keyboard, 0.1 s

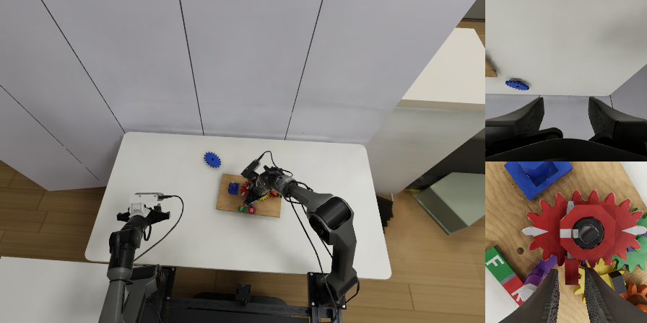R 63 1015 426, -16 97 17, 67 -2 75, 20. L -309 905 325, -3 73 68, -100 -1 -3, 54. Camera 1091, 1 87 49, 100 -1 0

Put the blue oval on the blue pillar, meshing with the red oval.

R> r3 s1 x1 L> z3
